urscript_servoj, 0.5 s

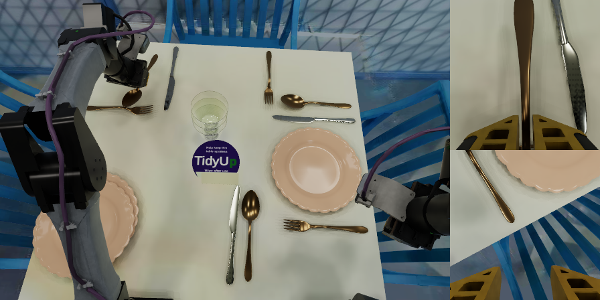R joints -17 65 57 -72 0 -79, 191 -289 161, 16 -5 -98, 87 -46 17, 34. L joints 7 139 120 -50 11 18, 556 260 68, 38 -15 -91, -25 -97 6, 6. Camera 93 25 698, 38 1 -92, 2 -100 0
servoj([-0.2948, 1.1313, 0.9878, -1.2556, 0.0034, -1.3850]) # right
rq_move(163) # right
servoj([0.1166, 2.4229, 2.1019, -0.8754, 0.1932, 0.3171]) # left
rq_move(239) # left

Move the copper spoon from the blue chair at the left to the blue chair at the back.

servoj([0.0386, 2.6911, 2.4275, -0.8293, 0.0396, 0.0675]) # left
rq_move(255) # left
